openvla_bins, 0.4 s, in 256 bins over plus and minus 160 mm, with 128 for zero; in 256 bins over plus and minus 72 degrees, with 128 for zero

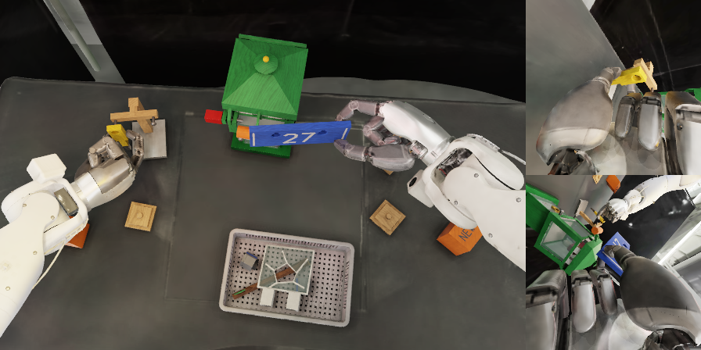R 116 -61 751, -88 13 46, -2 95 -31, 8, tips -43 -85 194, -41 -100 193, -25 -77 96, -5 -80 91, 13 -87 82. L -273 -75 909, -6 -85 53, 99 -12 -8, 24, tips -44 79 195, -44 112 195, -25 77 98, -4 79 93, 14 85 83. Camera 950, 0 -30 -95

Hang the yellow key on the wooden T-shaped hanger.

128 128 128 128 128 128 0 128 128 128 128 128 128 128 128 128 128 128 128 128 128 128 128 124 129 128 128 128 23 128 128 128 128 128 128 128 128 128 128 128 128 128 128 128
